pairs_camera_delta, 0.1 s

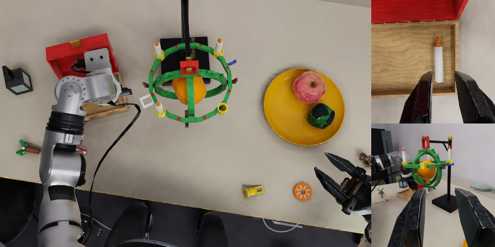R 245 72 617, -76 -64 -11, 62 -76 19, 30. L -170 -76 812, -6 -9 99, 97 -22 4, 22. Camera 828, 0 -24 -97

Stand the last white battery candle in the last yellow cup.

R: position x=+0 y=+0 z=+0 rotation rx=+0.1 ry=-0.1 rz=+0.0 | L: position x=-4 y=-2 z=+19 rotation rx=+0.1 ry=-1.3 rz=-1.1 grip=+1
